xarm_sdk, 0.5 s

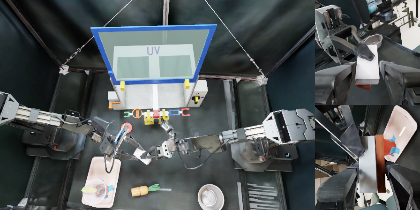R -84 51 205, -20 93 -32, 22 -28 -94, 31. L -77 73 222, -38 -88 -28, -82 46 -35, 34. Camera -192 -4 1000, 39 2 -92, 6 -100 1
right.set_servo_cartesian([-84.5, 50.6, 205.2, -108.9, -8.4, 15.1])
right.set_gripper_position(425)
left.set_servo_cartesian([-77.1, 73.3, 221.5, -128.8, -63.6, -167.5])
left.set_gripper_position(466)

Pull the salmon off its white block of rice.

right.set_servo_cartesian([-84.7, 51.5, 213.7, -107.9, -8.6, 15.0])
right.set_gripper_position(0)
left.set_servo_cartesian([-76.6, 73.2, 219.6, -129.0, -63.4, -167.2])
left.set_gripper_position(632)
